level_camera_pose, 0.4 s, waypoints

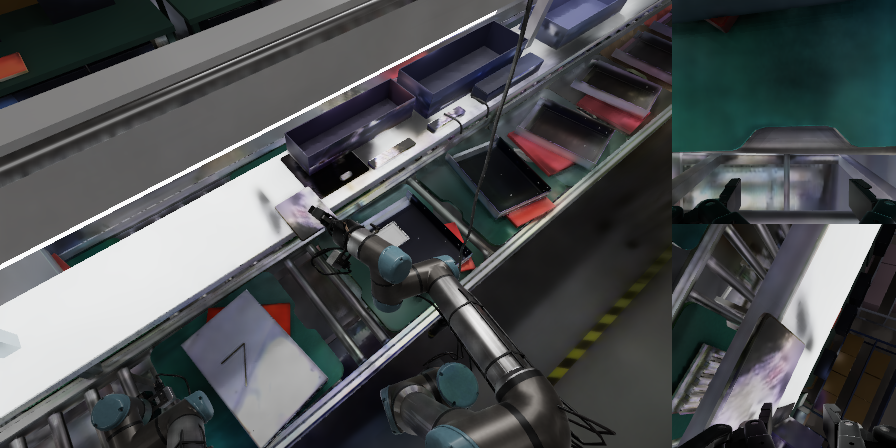R -52 847 545, -61 37 70, -53 -85 -2, 45. L -515 1224 58, 0 100 0, 61 0 -79, 87. Camera 1269, 0 86 52, 100 0 0
R487712386439537570447415498045 L371806264500600500561500421087

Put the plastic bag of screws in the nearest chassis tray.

R494722377437505578494400502045
